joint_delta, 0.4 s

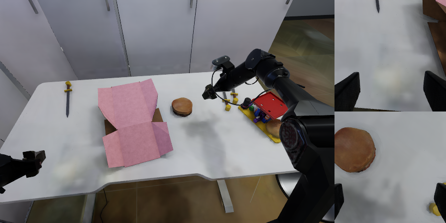R joints -4 111 -98 25 58 -43, 484 -234 140, 42 30 -85, 52 -85 -4, 99. L joints 43 40 -44 -31 64 39, 197 325 216, 71 9 -70, 12 -99 -1, 70. Camera -15 -10 607, 65 -5 -76, -7 -100 0

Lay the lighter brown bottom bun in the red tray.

R638550469418437639501 L500500500500500500501
